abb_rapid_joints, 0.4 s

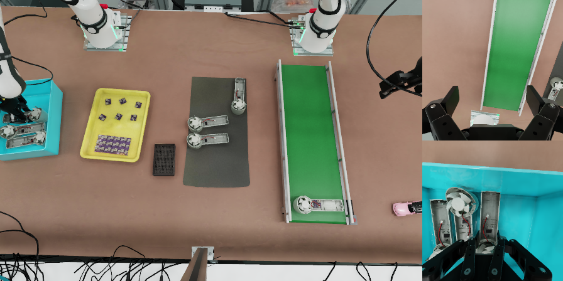R joints 7 22 -34 -134 30 151 26, 446 -770 35, 2 1 -100, -98 -22 -2, 43. L joints -2 2 -1 -87 3 86 -11, 551 508 466, -4 5 -100, 12 -99 -6, 88. Camera 885 23 1039, -32 0 -95, -2 100 1
T_ROB_R: MoveAbsJ [7.4,22.4,-34.0,-134.1,29.9,150.7,26.1], vmax, fine, tool0;
T_ROB_R: g_MoveTo 42.9;
T_ROB_L: MoveAbsJ [-1.6,2.2,-0.5,-87.1,2.7,85.9,-10.7], vmax, fine, tool0;
T_ROB_L: g_MoveTo 88.5;

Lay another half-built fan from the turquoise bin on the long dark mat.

T_ROB_R: MoveAbsJ [16.9,6.3,-46.1,-134.6,9.1,138.6,41.5], vmax, fine, tool0;
T_ROB_R: g_MoveTo 3.0;
T_ROB_L: g_MoveTo 88.6;
